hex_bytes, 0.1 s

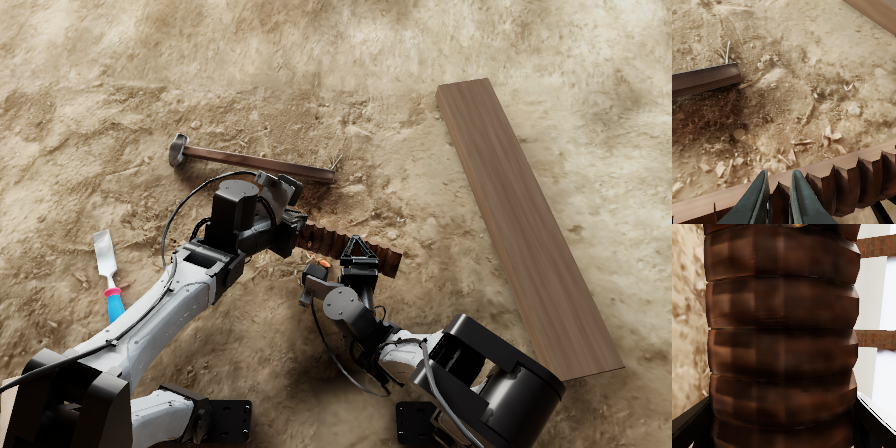R 33 775 272, -5 34 94, 10 -94 34, 72. L -70 718 324, 55 62 56, 81 -20 -56, 14. Camera 853, 0 92 40, 100 0 0

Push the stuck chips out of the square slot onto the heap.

8098017FC8038037F6718800800800800800800DDB
